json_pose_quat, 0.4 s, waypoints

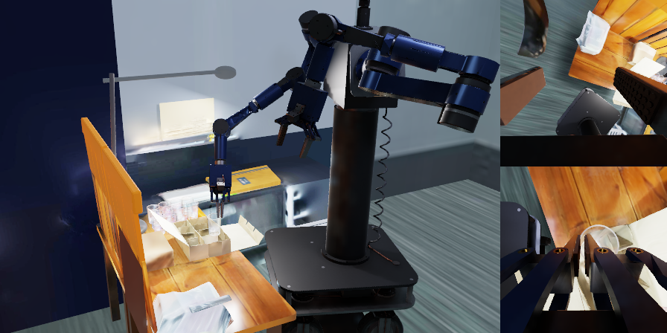R 449 44 156, 5 47 -88, 100 -1 6, 5. L 275 463 529, 29 2 -96, 61 -77 17, 75. Camera 519 1712 949, -10 -93 -34, -99 11 0
{"right": {"position": [0.449, 0.044, 0.156], "rotation": [0.153, -0.683, -0.688, -0.192], "gripper": 0.005}, "left": {"position": [0.275, 0.463, 0.529], "rotation": [0.042, 0.930, 0.336, 0.141], "gripper": 0.075}}

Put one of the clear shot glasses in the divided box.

{"right": {"position": [0.445, 0.048, 0.116], "rotation": [0.143, -0.716, -0.653, -0.202], "gripper": 0.000}}
